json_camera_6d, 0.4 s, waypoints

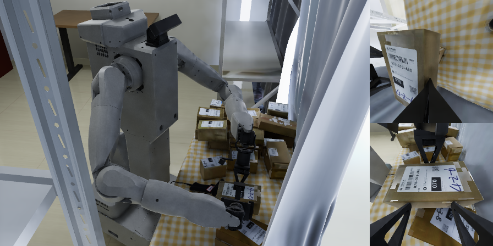R 213 331 1265, 21 2 98, 97 14 -21, 80. L 240 268 1366, -13 98 12, 21 -9 97, 0. Base. Camera 1225, 0 -83 -56
{"right": {"position": [0.213, 0.331, 1.265], "rotation": [0.140, -0.990, -0.010, 0.967, 0.139, -0.214], "gripper": 0.080}, "left": {"position": [0.240, 0.268, 1.366], "rotation": [-0.969, -0.151, 0.197, 0.213, -0.094, 0.973], "gripper": 0.000}, "base": [0.000, 0.000, 0.000]}

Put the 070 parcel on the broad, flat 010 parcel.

{"right": {"position": [0.223, 0.374, 1.215], "rotation": [0.205, -0.978, -0.019, 0.930, 0.201, -0.307], "gripper": 0.080}, "left": {"position": [0.263, 0.313, 1.313], "rotation": [-0.934, -0.219, 0.282, 0.301, -0.060, 0.952], "gripper": 0.000}, "base": [0.000, 0.000, -0.001]}
